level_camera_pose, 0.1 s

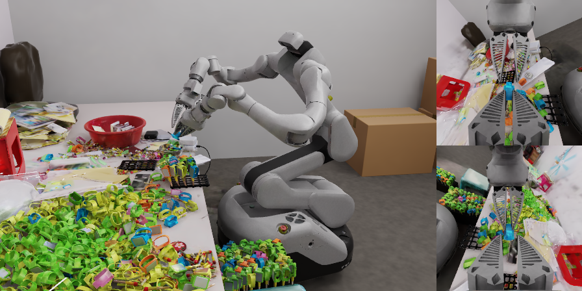R -179 580 1833, -28 70 -66, -85 -51 -17, 40. L -173 593 1783, -52 64 57, 84 50 21, 16. Camera 839, 0 34 94, 100 0 0
R455645708472570434415449483040 L457648696448564557584550521016

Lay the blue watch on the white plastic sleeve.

R455647707472570434415450482040 L457648696448564556584550521010
